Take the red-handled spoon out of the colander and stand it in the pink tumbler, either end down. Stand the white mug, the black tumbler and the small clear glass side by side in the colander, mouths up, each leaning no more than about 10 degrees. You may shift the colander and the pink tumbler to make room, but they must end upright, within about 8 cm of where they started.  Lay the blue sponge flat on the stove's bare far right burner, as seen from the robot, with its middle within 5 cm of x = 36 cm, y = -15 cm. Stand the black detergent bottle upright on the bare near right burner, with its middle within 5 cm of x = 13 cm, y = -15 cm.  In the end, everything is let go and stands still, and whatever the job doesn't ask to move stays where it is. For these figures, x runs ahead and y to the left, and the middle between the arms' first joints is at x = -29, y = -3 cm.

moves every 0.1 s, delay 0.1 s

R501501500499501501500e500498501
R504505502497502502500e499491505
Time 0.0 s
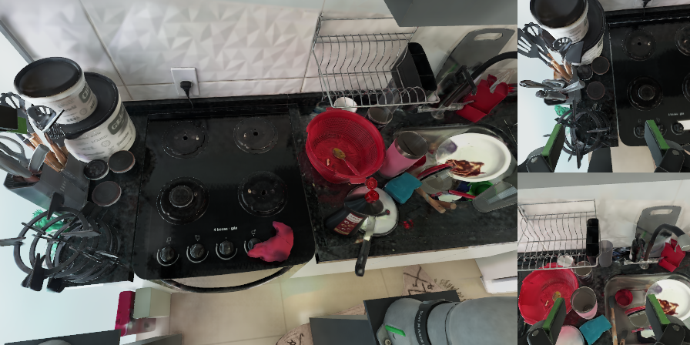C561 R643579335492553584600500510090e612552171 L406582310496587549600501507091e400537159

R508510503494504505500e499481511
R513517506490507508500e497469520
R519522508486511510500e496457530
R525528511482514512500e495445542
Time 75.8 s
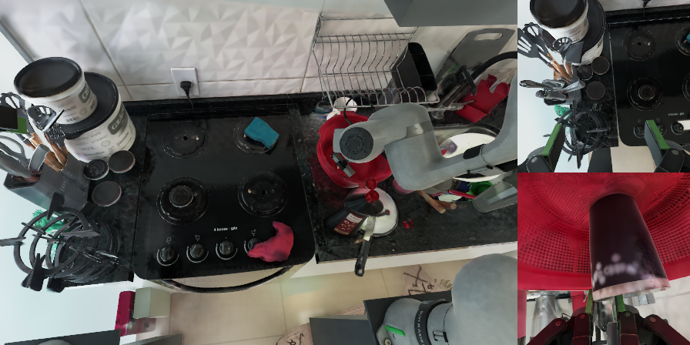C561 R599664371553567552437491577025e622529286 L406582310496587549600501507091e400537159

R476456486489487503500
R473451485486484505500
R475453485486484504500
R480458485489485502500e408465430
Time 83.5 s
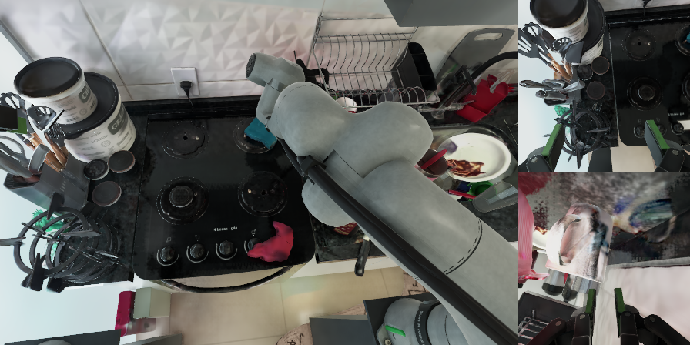C561 R575669421586548519464529589025e545590301 L406582310496587549600501507091e400537159

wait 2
R503502500
R507503499501500500500
R511506498502501500500
R515507499503501499500
R516509502503500500500
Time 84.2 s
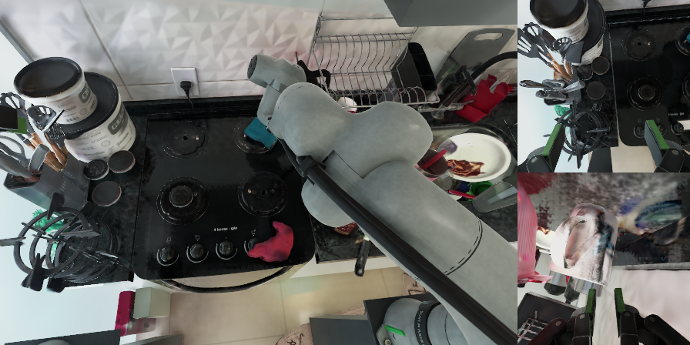C561 R577670420586547517466530589025e545590301 L406582310496587549600501507091e400537159

R516510505504499500500
R515511508504498501500
R514511509504498501500
R512510509503498501500
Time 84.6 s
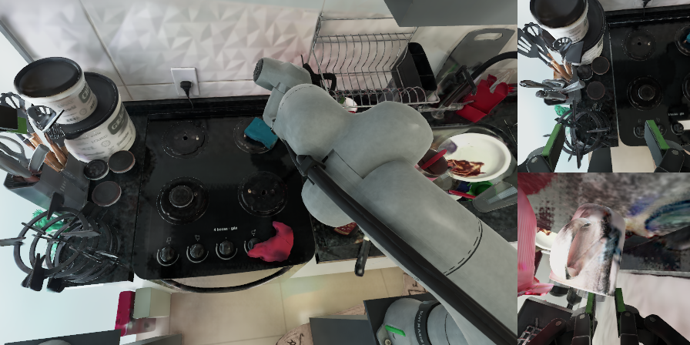C561 R583672419587547517467529590025e545589301 L406582310496587549600501507091e400537159

R512509509503499500500
R511509510503499500500
R510509510503498501500
R508509511503498501500
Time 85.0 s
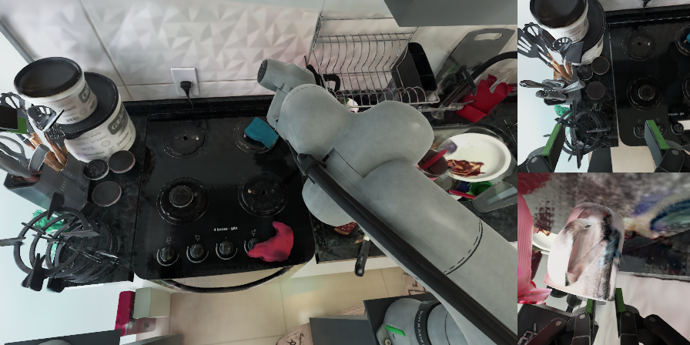C561 R585673419587547516467529590025e546589301 L406582310496587549600501507091e400537159

R505508510503498500500
R502507511503498500500
R500507513503498500500
R499507515503498500500
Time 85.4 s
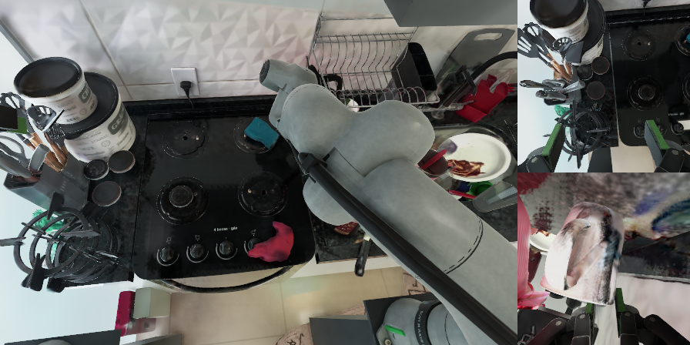C561 R586674419587547516467529590025e546589302 L406582310496587549600501507091e400537159

R499507517503498500500
R499507517503498500500
R499507515503498500500
R499508513502498500474
R499508512502498500474
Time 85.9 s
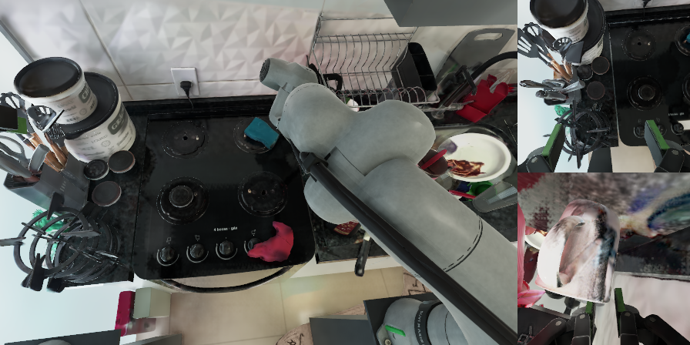C561 R586673421586547517467529590021e547590302 L406582310496587549600501507091e400537159

R499508512502498500478
R499508512502498500489
R500508511502499500492
R500508508502499499492
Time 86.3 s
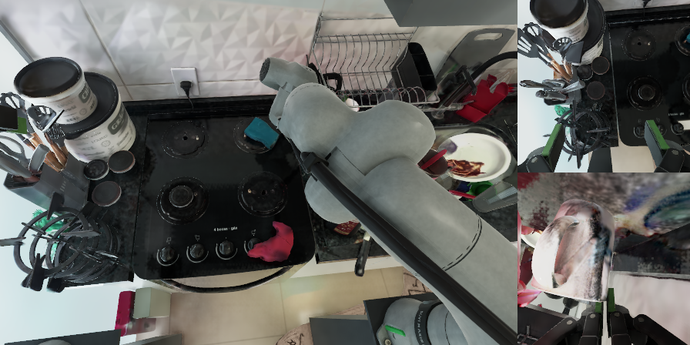C561 R586673422586547518466528590007e547590303 L406582310496587549600501507091e400537159

R500508506501499499492
R500508503
R500507501
R500507500
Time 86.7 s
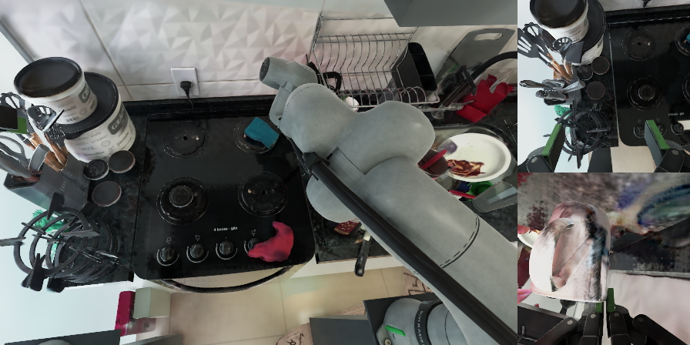C561 R586673424586547519465527590007e548592303 L406582310496587549600501507091e400537159

R501507500
R498507500
R496506500
R491506500
R486505500501498500493
R481504500501497500493e498499499
